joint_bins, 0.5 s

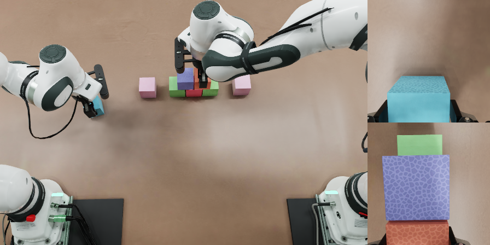R joints 20 34 32 -103 -23 130 -28, 428 -38 94, -1 -1 -100, 100 1 -1, 65. L joints -6 4 -16 -160 7 164 45, 346 382 36, 0 0 -100, -96 -28 0, 72. Camera -98 24 1029, 35 1 -94, -1 -100 -1

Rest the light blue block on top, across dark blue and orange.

127 126 129 128 128 127 128 255 129 126 127 129 124 124 131 53
